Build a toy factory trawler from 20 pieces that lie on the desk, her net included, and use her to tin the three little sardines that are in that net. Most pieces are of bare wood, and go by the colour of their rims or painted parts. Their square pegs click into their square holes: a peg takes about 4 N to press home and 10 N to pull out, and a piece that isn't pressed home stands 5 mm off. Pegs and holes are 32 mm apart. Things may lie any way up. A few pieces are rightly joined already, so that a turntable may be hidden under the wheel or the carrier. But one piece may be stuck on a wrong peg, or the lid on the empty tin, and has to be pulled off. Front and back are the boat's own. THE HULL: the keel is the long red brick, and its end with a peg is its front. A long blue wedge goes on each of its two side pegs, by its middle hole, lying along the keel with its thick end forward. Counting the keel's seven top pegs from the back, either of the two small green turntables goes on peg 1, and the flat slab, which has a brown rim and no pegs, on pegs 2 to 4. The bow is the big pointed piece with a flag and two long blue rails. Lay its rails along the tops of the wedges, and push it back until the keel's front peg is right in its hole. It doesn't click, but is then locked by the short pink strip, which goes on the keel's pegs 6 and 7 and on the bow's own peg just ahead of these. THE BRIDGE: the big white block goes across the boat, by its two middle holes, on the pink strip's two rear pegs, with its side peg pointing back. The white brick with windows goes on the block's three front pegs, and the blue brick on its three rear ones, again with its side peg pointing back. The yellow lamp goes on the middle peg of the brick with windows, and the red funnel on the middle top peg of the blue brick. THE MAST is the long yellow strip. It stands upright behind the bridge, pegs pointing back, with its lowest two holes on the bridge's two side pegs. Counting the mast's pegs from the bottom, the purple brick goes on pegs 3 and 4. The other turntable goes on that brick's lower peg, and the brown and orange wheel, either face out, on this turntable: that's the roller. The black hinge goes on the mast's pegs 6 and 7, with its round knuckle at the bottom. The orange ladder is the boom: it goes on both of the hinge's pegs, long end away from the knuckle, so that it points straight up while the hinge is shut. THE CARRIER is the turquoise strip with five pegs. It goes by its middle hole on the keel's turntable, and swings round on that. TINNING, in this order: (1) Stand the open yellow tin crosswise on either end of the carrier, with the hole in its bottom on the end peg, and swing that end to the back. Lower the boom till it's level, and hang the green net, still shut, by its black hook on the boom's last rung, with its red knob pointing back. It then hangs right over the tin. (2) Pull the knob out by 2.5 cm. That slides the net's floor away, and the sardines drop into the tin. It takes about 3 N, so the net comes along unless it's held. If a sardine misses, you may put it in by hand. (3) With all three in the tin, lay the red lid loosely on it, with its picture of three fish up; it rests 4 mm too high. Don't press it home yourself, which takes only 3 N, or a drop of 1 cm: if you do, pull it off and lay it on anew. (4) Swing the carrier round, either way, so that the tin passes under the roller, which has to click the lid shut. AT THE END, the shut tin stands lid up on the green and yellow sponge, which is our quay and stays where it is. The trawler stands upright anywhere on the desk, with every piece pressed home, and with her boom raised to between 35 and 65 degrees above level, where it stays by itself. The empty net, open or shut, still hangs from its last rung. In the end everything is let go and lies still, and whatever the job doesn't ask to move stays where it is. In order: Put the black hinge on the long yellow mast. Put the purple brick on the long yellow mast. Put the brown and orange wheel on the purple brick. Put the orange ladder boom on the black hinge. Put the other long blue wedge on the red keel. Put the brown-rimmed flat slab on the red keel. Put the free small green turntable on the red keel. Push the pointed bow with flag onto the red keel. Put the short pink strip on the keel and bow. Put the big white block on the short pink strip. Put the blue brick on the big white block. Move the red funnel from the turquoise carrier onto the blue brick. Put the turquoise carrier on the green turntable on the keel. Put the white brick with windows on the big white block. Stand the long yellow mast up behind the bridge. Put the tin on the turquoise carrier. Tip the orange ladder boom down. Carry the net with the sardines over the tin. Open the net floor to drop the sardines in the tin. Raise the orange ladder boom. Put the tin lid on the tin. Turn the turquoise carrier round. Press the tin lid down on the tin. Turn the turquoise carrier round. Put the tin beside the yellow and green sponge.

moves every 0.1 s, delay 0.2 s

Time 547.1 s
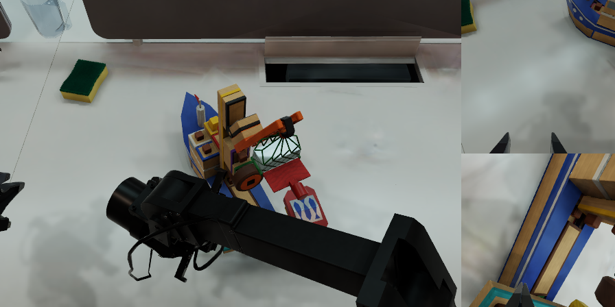C556 R494660328526583550538444573000 L420634331539564566586501449028

R504512507
R505510505
R505509505
R505508505
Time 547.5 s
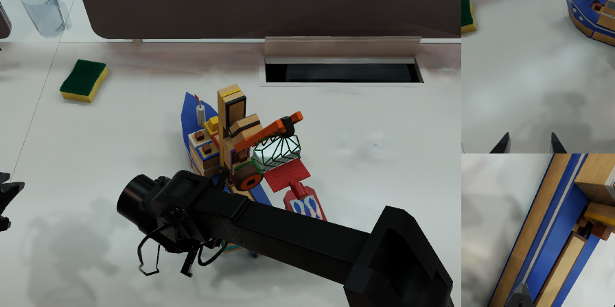C556 R495664330526582550537443573000 L420634331539564566586501449028

R505508505
R504504502
R502500500500500499500
R502499499
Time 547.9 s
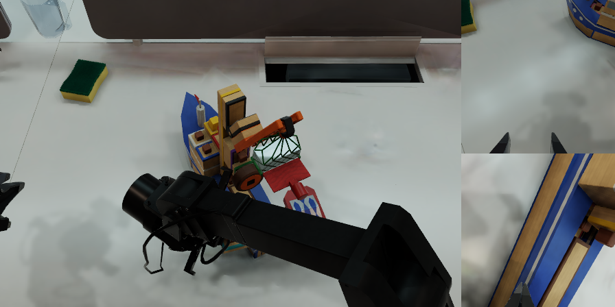C556 R496666332526582550537443573000 L420634331539564566586501449028

R502500499
R502500499
R502499499
R502500499
R502500499
R502500499
R502500499
R502500499
R502500499
R502500499
R502499499
R502499499
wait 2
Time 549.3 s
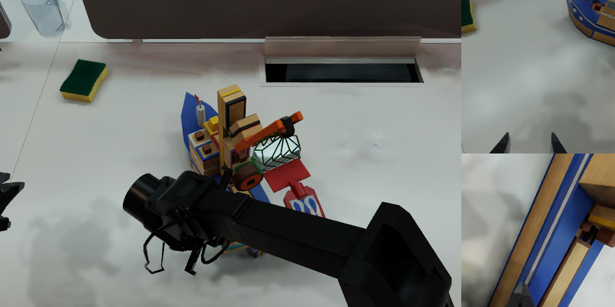C556 R496666332526582550537443574000 L420634331539564566586501449028

hold
R500499498501497499500
R500499496502494499500
R498498496502491500500
R497498497501490500500
R496498495501490500500
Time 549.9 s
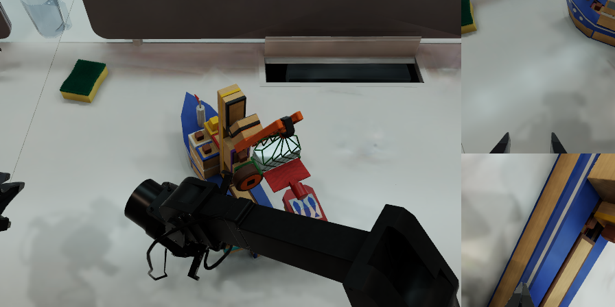C556 R497666330524582552532443575000 L420634331539564566586501449028

R495499491501489500500
R495500486500489500500
R496500485500489501500
R497500485500489501500
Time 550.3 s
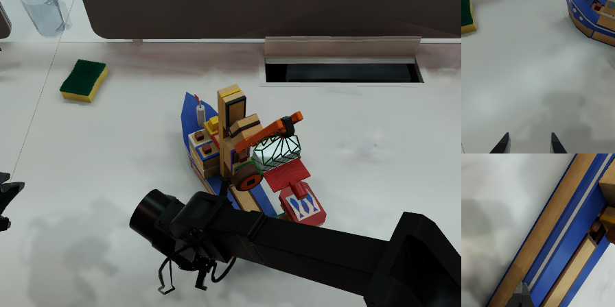C556 R497666327519581555523442578000 L420634331539564566586501449028

R498500487500489501500
R500500486500489501500
R502500484500489501500
R503500483500489501500
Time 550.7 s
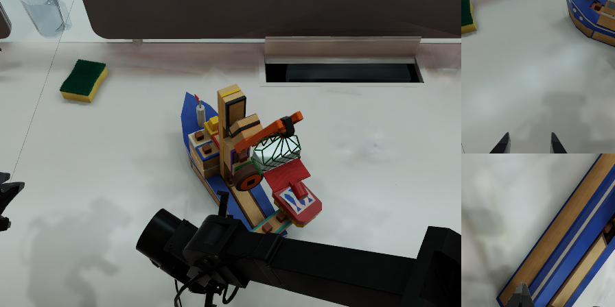C556 R497666321512581557513442580000 L420634331539564566586501449028

R504500484500489501500
R506500486500489501500
R507500487500489500500
R508500488500489500500
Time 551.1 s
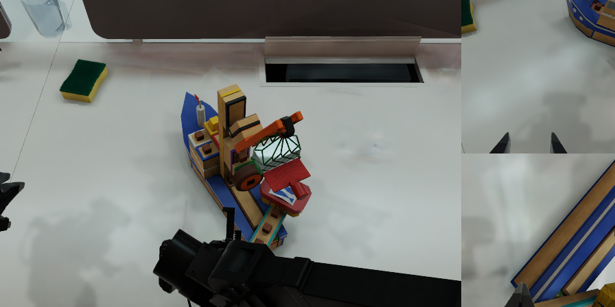C556 R500666314503581558501442581000 L420634331539564566586501449028

R509501489500488501500
R511501491500488501500
R512500493500489501500
R513500495500489501500
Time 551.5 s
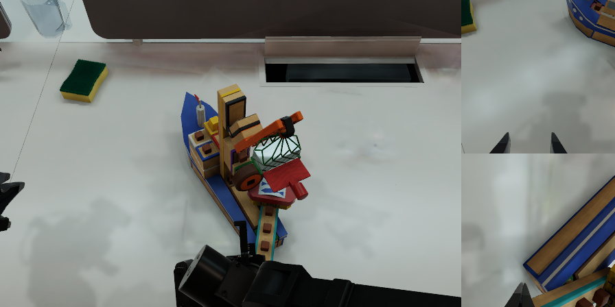C556 R505666309497582558492442581000 L420634331539564566586501449028

R513500496500489500500
R514500498500489500500
R514500499500489500500
R515500501500489500500
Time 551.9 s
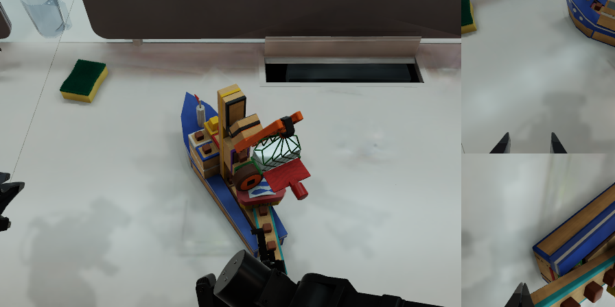C556 R511666307489582557482442580000 L420634331539564566586501449028

R517501502500489499500
R520502505500489498500
R519502507501489499500
R515501509501488500500
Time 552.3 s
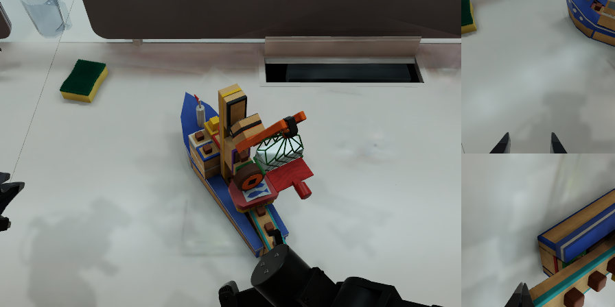C556 R517665306482582554472443577000 L420634331539564566586501449028

R513499510501487501500
R512499513500487500500
R512499514500487500500
R510499517501487500500
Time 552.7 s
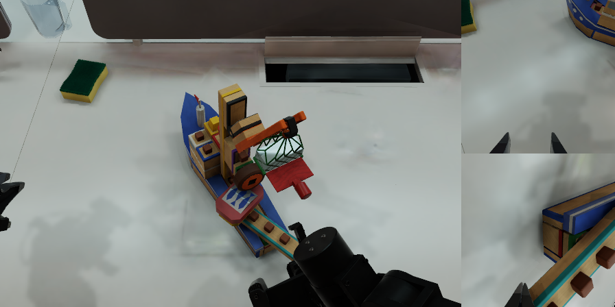C556 R526666310475582551462443573000 L420634331539564566586501449028

R509498519501487501500
R506499520501487501500
R503498521502487501500
R500498521502487501500
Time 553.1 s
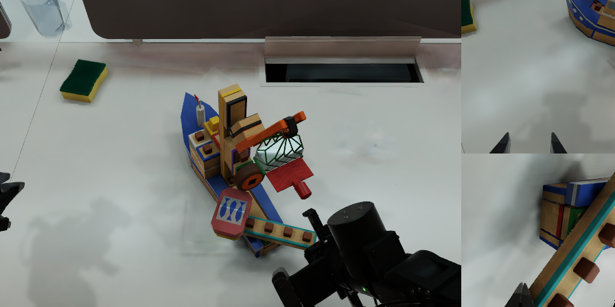C556 R531666316470583547453444569000 L420634331539564566586501449028

R498497519501488501500
R497497515501491501500
R497499511501492501500
R497500510500493501500
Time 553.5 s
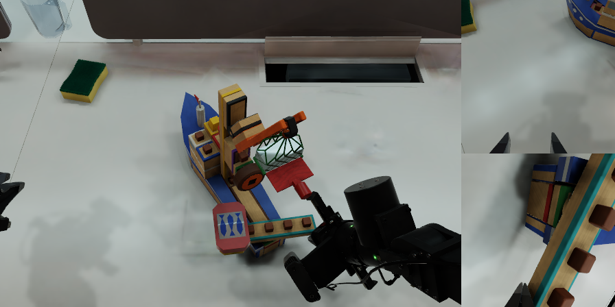C556 R533666323465583544445444562000 L420634331539564566586501449028

R497500509500494501500
R497499505500496501500
R497499502
R498499499500500501500
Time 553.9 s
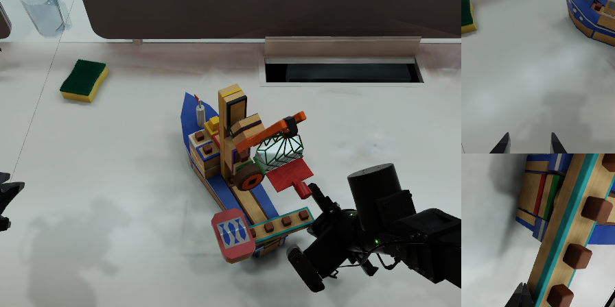C556 R533666326462583541441444558000 L420634331539564566586501449028

R499498498500502502500
R499498497500504502500
R500498497500505501500
R499498497500504501500
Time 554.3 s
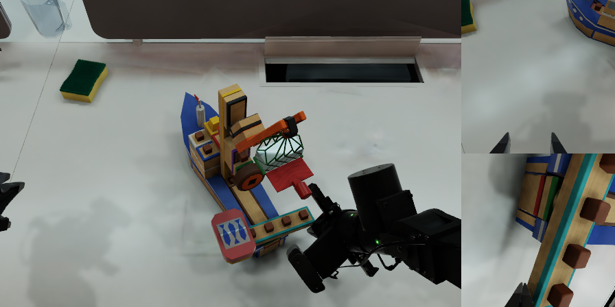C556 R533665325462583542442444559000 L420634331539564566586501449028

R500497498501504501500
R500499498
hold
R498500501
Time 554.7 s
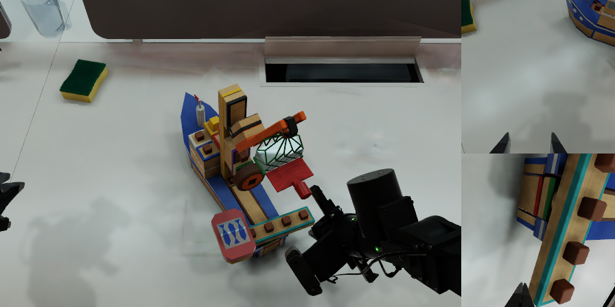C556 R533664324465582544446443562000 L420634331539564566586501449028

R498499502
R498499502
R498499502
R498499502
R498499502
R498499502
hold
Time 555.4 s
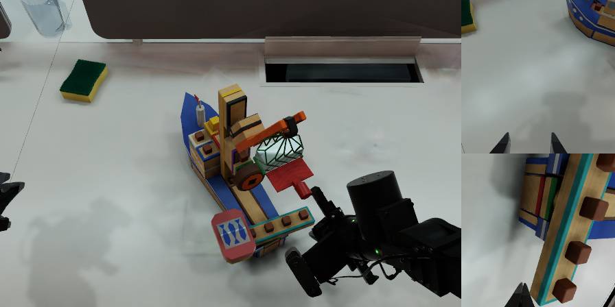C556 R533664324465582545446443562000 L420634331539564566586501449028

hold
hold
hold
hold
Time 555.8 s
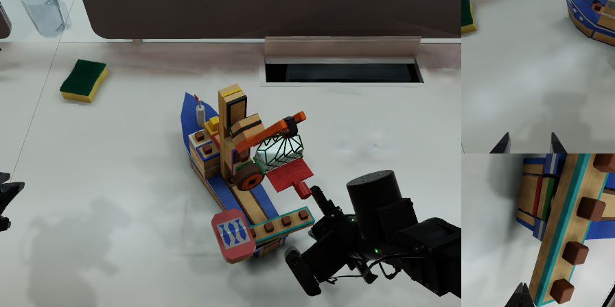C556 R533664324464582545446443562000 L420634331539564566586501449028

hold
R503494497 L506501498500498500500
R505487494 L513502496501496500500
R511478489500501501500 L523502493502492500540
R515474485499503502500 L529503492502488500540
R512483488498502501500 L519501495502490499532
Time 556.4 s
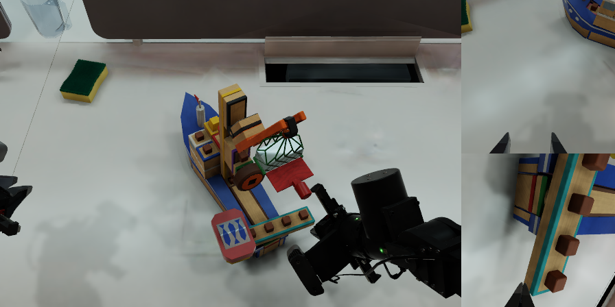C556 R534661323464581546447442562000 L424635329538564567586502450034

R511490493496505503500 L517502495502489499513
R513492495495508506500 L524503493502488499500
R513488497495510508500 L529502491503487499500
R512489498495510508540 L527502493503485499500
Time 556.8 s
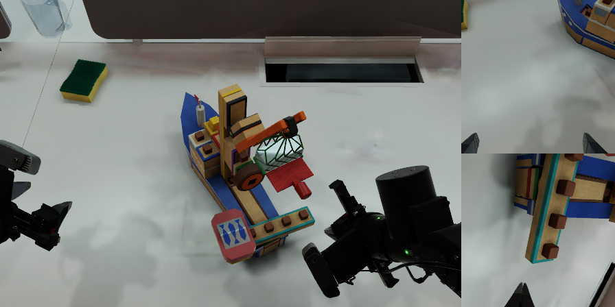C556 R538654320463581546453441565000 L435636325531562572591503458072

R512491498495510509540 L528502493503484499500
R512492498495510509529 L527502493503484499500
R511492499495511509510 L527501493504484498500
R511492499495511509500 L528501492504484498500
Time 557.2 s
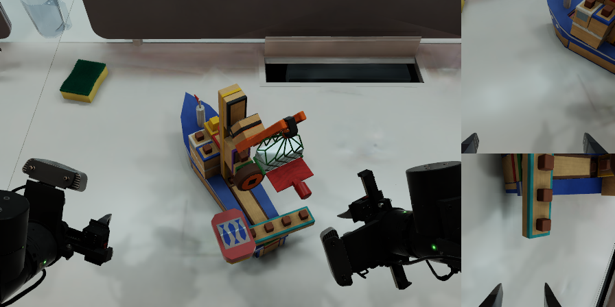C556 R544650320461579548469440574033 L448638320522561576595504469072

R511493499495510508500 L528500493504484498500
R510493500495510509500 L528498493505484498500
R510493500495510509500 L528499492505484498500
R510493501496511509500 L528500492504485499500
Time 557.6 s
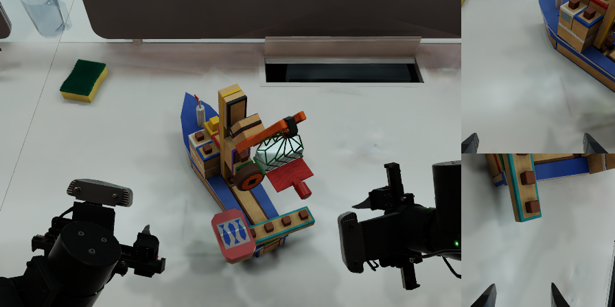C556 R549647321459577550488442580038 L463640316510559580599504484072

R509494501496511509500 L528501492504485499500
R509494501495510509500 L528501492505485499500
R509494501495510509500 L527501492505486499500
R509494501495510509500 L528501493506486499500
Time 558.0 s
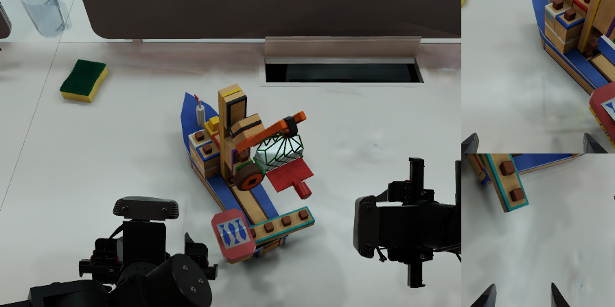C556 R553644322458574552506445583038 L477642311498557582600504499072

R510495501495511509500 L529502493506486500500
R509495501495510509500 L528502493506486500500
R510495501495511510500 L527502494506486500500
R510495502495512511500 L528502496506487501500
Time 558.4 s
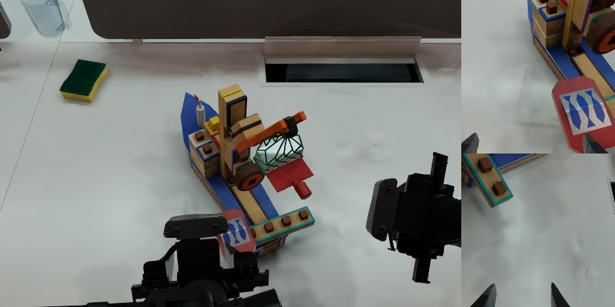C556 R557642323458572555523451584038 L490645308486555582599503515072

R508496502495510509500 L523502497505489501500
R509494503495511510500 L519503502506490502500
R512493503494513512500 L518505505506490502500
R514493503493516514500 L507505509505494503500
